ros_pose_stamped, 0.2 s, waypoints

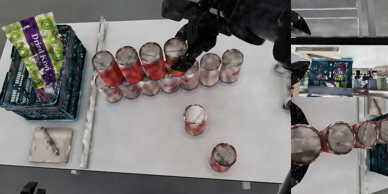R 548 -171 191, 2 53 -85, 100 -5 0, 64. L 183 289 32, 95 -4 -31, 31 -2 95, 54. Camera 145 -206 866, 38 16 -91, 3 -99 -16
right_pose: {position: {x: 0.5478, y: -0.1714, z: 0.1910}, orientation: {x: -0.696, y: -0.663, z: -0.199, w: 0.192}}
right_gripper: {position: 0.0644}
left_pose: {position: {x: 0.1835, y: 0.2890, z: 0.0323}, orientation: {x: 0.585, y: 0.557, z: 0.409, w: 0.424}}
left_gripper: {position: 0.0539}

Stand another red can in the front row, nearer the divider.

right_pose: {position: {x: 0.5502, y: -0.1789, z: 0.2085}, orientation: {x: -0.696, y: -0.663, z: -0.200, w: 0.190}}
right_gripper: {position: 0.0482}
left_pose: {position: {x: 0.1832, y: 0.2891, z: 0.0321}, orientation: {x: 0.585, y: 0.557, z: 0.410, w: 0.424}}
left_gripper: {position: 0.0548}
